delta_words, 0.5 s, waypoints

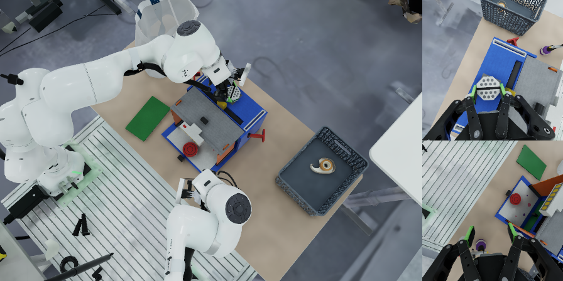R -32 996 122, -32 92 25, 8 -23 97, 76. L 79 973 482, 41 90 -14, -31 0 -95, 56. Camera 1183, 0 96 29, 100 0 0

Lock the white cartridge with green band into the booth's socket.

R right 0 close 1 L right 1 up 1 away 1 cw 22 close 40
